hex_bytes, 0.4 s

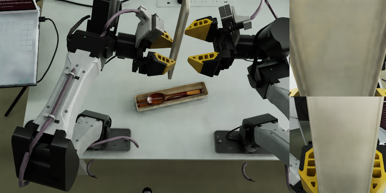R 112 557 346, -100 -6 0, -1 20 98, 81. L 66 595 346, 98 21 -6, -1 -20 -98, 56. Camera 851, 1 93 36, 100 -1 0

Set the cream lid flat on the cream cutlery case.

81F80C8CE7E780C7F91FF80080080080080080085E
